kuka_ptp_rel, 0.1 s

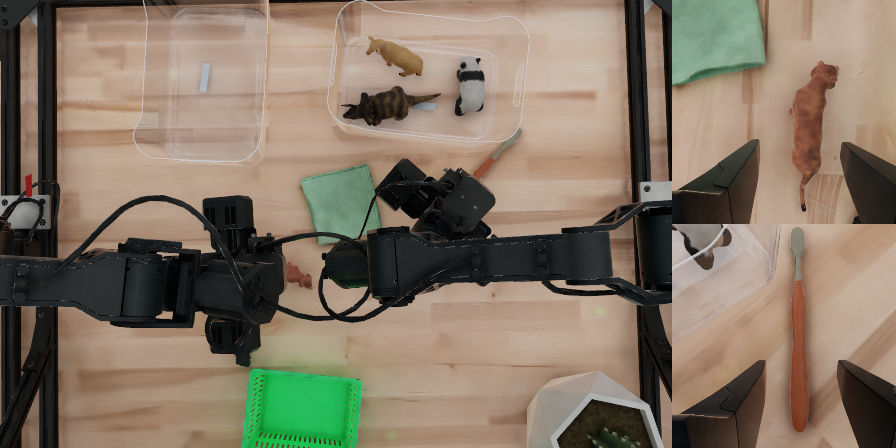R joints 3 128 92 -84 25 142, 57 -155 67, 44 -42 -79, -68 -73 0, 37. L joints -6 93 57 -33 -4 -8, -30 113 96, 3 -37 -93, -100 -4 -1, 43. Camera 0 2 870, 4 1 -100, -2 -100 -1

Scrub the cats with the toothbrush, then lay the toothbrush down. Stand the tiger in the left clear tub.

R: PTP_REL {A1 0.05, A2 0.06, A3 -0.05, A4 0.09, A5 -0.02, A6 0.30}
R: GRIP(36.1)
L: PTP_REL {A1 0.11, A2 -0.30, A3 -0.09, A4 -0.61, A5 0.49, A6 0.57}
L: GRIP(43.7)
